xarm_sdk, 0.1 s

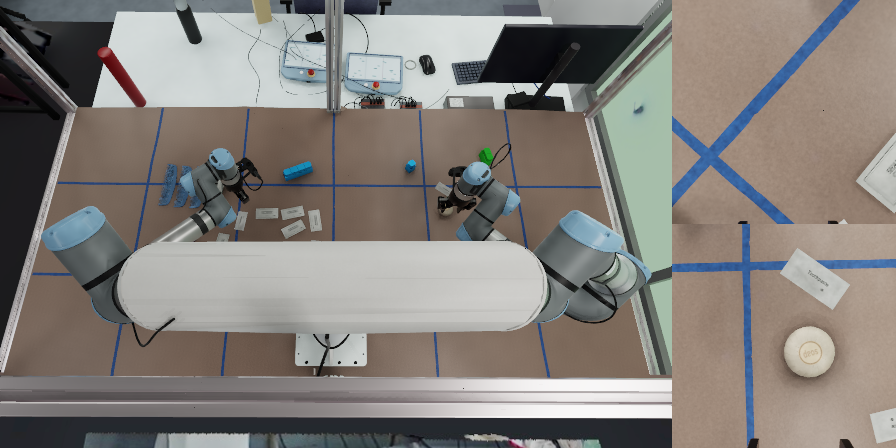R 427 -459 140, 0 0 -100, -5 -100 0, 58. L 524 379 57, 0 0 -100, -76 -65 0, 58. Camera -160 4 1564, 35 -1 -94, -1 -100 1
right.set_servo_cartesian([426.8, -459.0, 139.8, -179.8, 0.0, -2.6])
right.set_gripper_position(567)
left.set_servo_cartesian([524.2, 378.6, 57.5, -180.0, -0.1, -49.5])
left.set_gripper_position(559)

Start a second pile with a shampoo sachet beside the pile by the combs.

right.set_gripper_position(561)
left.set_servo_cartesian([482.3, 303.3, 46.9, -180.0, -0.1, -75.7])
left.set_gripper_position(558)
